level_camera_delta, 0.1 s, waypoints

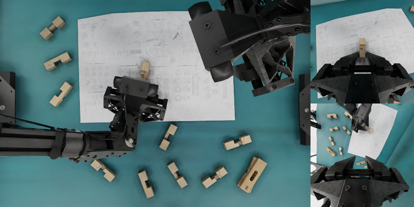R 124 433 90, -24 96 -12, -31 4 95, 35. L -35 682 67, 15 71 69, 98 0 -21, 31. Camera 698, 0 100 2, 100 0 0

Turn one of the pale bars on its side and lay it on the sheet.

R480510530516501510501 L500470490500499501502
